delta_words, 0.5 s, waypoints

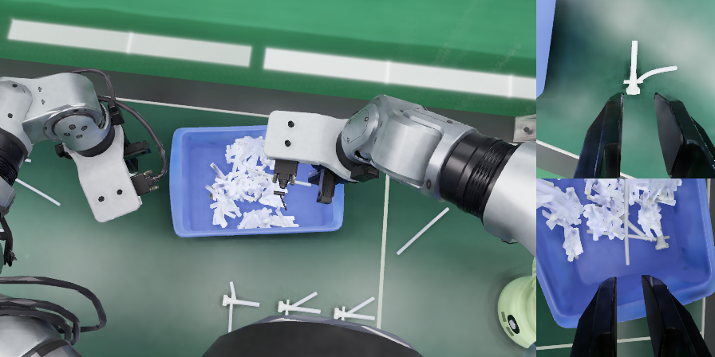R 58 603 163, -30 95 5, 19 1 98, 16. L -186 647 173, 4 99 -13, -94 -1 -35, 21. Camera 686, 0 97 25, 100 0 0

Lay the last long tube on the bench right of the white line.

R right 0 open 1 L left 17 up 39 away 4 tipright 1 open 1
